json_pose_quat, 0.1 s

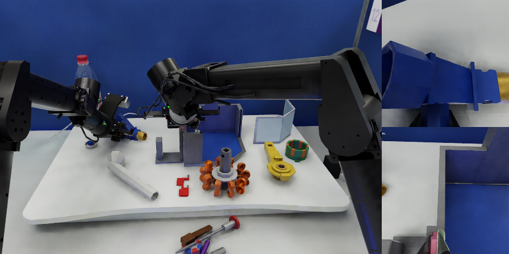R 462 4 119, 79 -1 -61, -1 -100 0, 4. L 572 189 16, 62 -33 -71, -47 -88 0, 22. Camera -209 29 465, 88 -6 -48, -7 -100 0
{"right": {"position": [0.462, 0.004, 0.119], "rotation": [0.001, 0.897, -0.004, 0.441], "gripper": 0.004}, "left": {"position": [0.572, 0.189, 0.016], "rotation": [0.091, 0.898, -0.223, 0.369], "gripper": 0.022}}

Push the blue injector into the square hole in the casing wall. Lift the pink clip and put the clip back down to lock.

{"right": {"position": [0.462, 0.003, 0.128], "rotation": [0.003, 0.897, -0.006, 0.443], "gripper": 0.000}, "left": {"position": [0.573, 0.188, 0.027], "rotation": [0.092, 0.896, -0.223, 0.373], "gripper": 0.000}}
